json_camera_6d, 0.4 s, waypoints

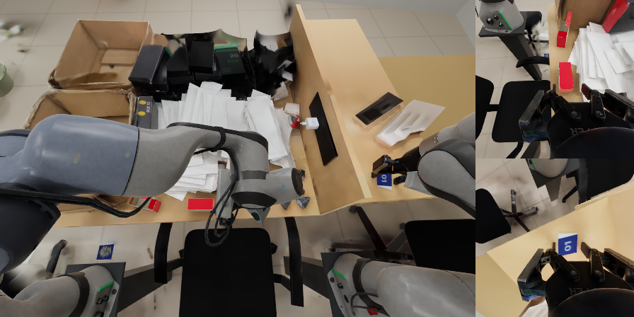R 461 61 605, -3 41 91, -95 -30 11, 65. L -86 158 695, -67 30 68, 0 -92 40, 66. Camera 793, 3 -40 -92
{"right": {"position": [0.461, 0.061, 0.605], "rotation": [-0.321, 0.861, -0.394, -0.947, -0.304, 0.106], "gripper": 0.065}, "left": {"position": [-0.086, 0.158, 0.695], "rotation": [-0.741, -0.266, -0.617, -0.003, -0.917, 0.399], "gripper": 0.066}}

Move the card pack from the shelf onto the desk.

{"right": {"position": [0.461, 0.061, 0.606], "rotation": [-0.321, 0.862, -0.392, -0.947, -0.304, 0.106], "gripper": 0.025}, "left": {"position": [-0.086, 0.158, 0.695], "rotation": [-0.741, -0.266, -0.617, -0.003, -0.917, 0.399], "gripper": 0.066}}
